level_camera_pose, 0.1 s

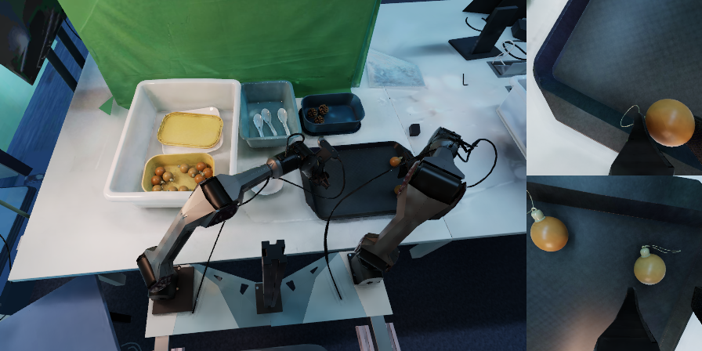R 473 809 449, -1 100 -1, 27 -1 -96, 51. L 183 816 478, 38 90 23, 54 -1 -84, 36. Camera 893, 0 86 51, 100 1 0
R618702362499600499527499404051 L546704369538590523554499416036

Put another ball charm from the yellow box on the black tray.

L552716371538589525555500416025
